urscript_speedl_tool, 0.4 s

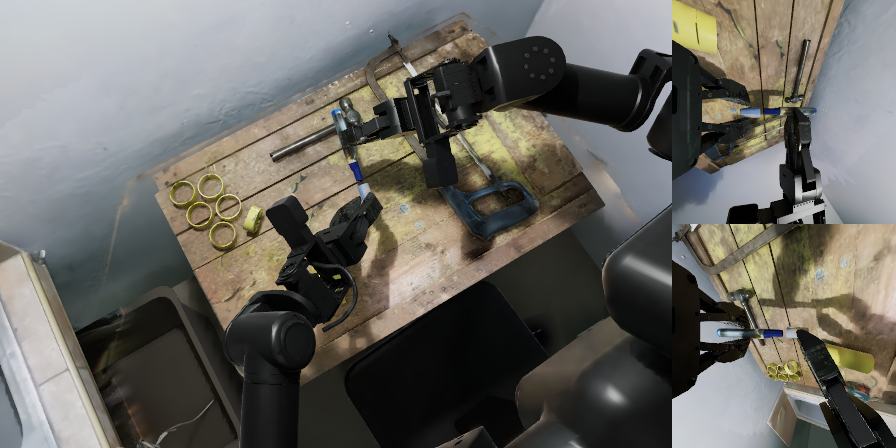R 20 833 385, -60 79 7, -75 -54 -38, 19. L 51 858 280, 37 54 75, 75 -65 10, 24. Camera 966, 0 96 26, 100 0 0

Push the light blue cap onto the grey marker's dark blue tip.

speedl(in_tool([-0.001, -0.001, -0.001, 0.00, 0.00, 0.00]), a=5) # right
rq_move(255) # right
speedl(in_tool([0.047, -0.003, 0.017, 0.00, 0.00, 0.00]), a=5) # left
rq_move(255) # left
